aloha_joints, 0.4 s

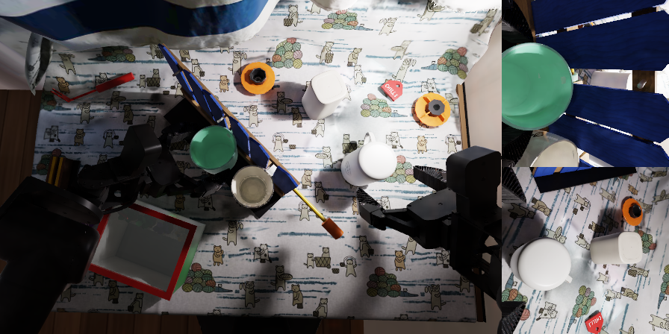R joints 49 -13 -4 -147 3 56 22, 223 -210 131, 51 26 -82, 37 -93 -6, 105. L joints 28 26 -9 -111 -2 13 -41, 280 103 87, 39 -72 -58, -84 -53 9, 94. Camera 157 24 691, 15 2 -99, 2 -100 -1
[0.497, 0.460, -0.152, -1.936, -0.040, 0.235, -0.716, 0.90, 0.856, -0.235, -0.067, -2.569, 0.055, 0.982, 0.386, 1.00]

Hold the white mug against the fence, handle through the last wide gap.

[0.497, 0.460, -0.152, -1.936, -0.040, 0.235, -0.716, 0.90, 0.815, -0.284, -0.045, -2.543, 0.006, 1.008, 0.290, 1.00]
